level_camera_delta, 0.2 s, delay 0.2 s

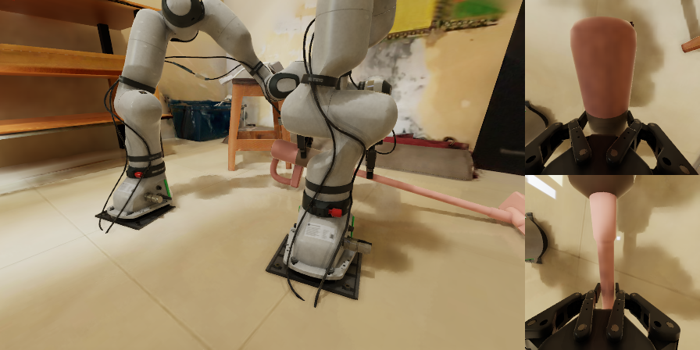R 404 311 856, -3 96 -27, 37 26 89, 34. L 180 260 960, 10 99 -6, 42 1 91, 82. Camera 415, 0 34 94, 100 0 0

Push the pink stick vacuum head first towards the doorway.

R556492478502500500466 L558496483503501500460
